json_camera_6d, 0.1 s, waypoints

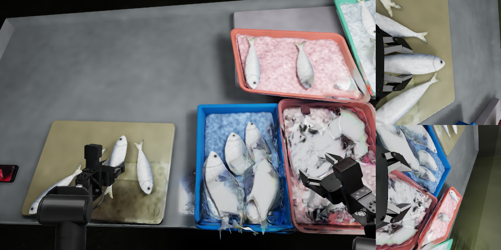R 363 114 737, -23 -43 87, 85 -52 -3, 79. L -275 149 967, 19 -24 95, 98 11 -17, 54. Camera 959, -11 -43 -90
{"right": {"position": [0.363, 0.114, 0.737], "rotation": [-0.470, -0.736, -0.488, 0.851, -0.524, -0.030], "gripper": 0.079}, "left": {"position": [-0.275, 0.149, 0.967], "rotation": [0.061, -0.966, -0.251, 0.979, 0.107, -0.171], "gripper": 0.054}}

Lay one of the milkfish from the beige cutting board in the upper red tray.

{"right": {"position": [0.316, 0.101, 0.733], "rotation": [-0.577, -0.635, -0.514, 0.747, -0.664, -0.019], "gripper": 0.078}, "left": {"position": [-0.261, 0.125, 0.930], "rotation": [0.162, -0.941, -0.295, 0.959, 0.221, -0.177], "gripper": 0.049}}
